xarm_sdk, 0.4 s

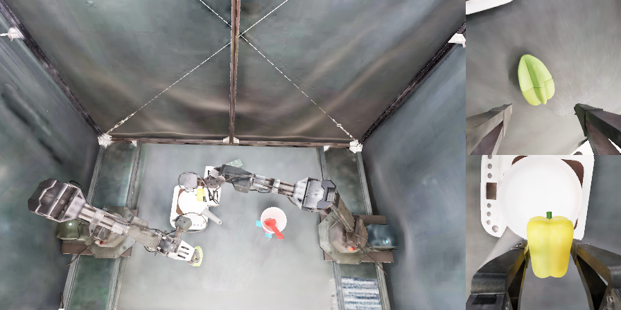R 136 100 118, -6 37 -93, 100 8 -3, 39. L -97 142 83, -9 -44 -89, -31 -84 44, 69. Camera -220 5 1234, 43 -1 -90, 2 -100 2
right.set_servo_cartesian([136.1, 100.1, 118.3, -178.3, -21.8, 94.0])
right.set_gripper_position(478)
left.set_servo_cartesian([-96.5, 142.3, 83.4, 153.7, -3.7, -18.5])
left.set_gripper_position(850)

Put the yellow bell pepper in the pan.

right.set_servo_cartesian([121.1, 151.4, 104.4, -179.5, -23.8, 97.9])
right.set_gripper_position(275)
